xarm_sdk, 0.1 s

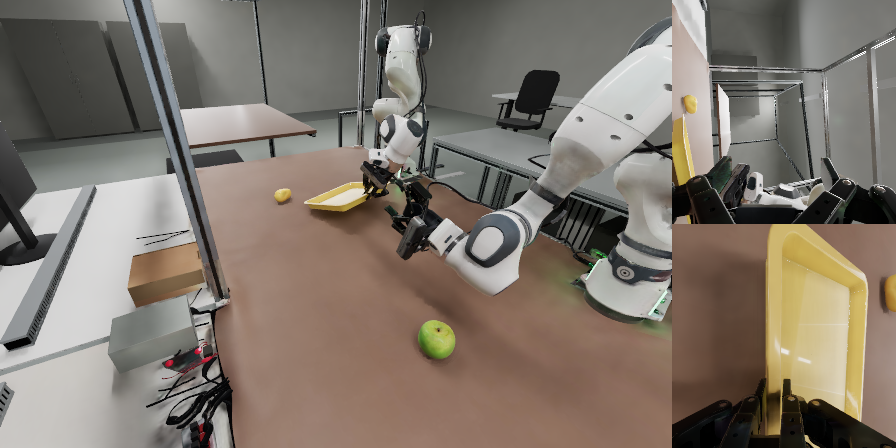R 344 -237 96, 21 -47 -86, 32 -80 51, 15. L 497 128 283, 17 -94 29, -5 29 96, 84. Camera 964 732 624, -38 -78 -50, -90 44 -1
right.set_servo_cartesian([344.3, -237.3, 96.1, 149.2, -1.1, 22.5])
right.set_gripper_position(152)
left.set_servo_cartesian([497.3, 127.7, 283.0, 72.9, 0.1, 10.4])
left.set_gripper_position(850)

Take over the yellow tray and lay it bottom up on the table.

right.set_servo_cartesian([352.2, -250.0, 158.2, 152.7, 0.0, 23.5])
right.set_gripper_position(1)
left.set_servo_cartesian([497.1, 127.6, 283.0, 72.9, 0.0, 10.4])
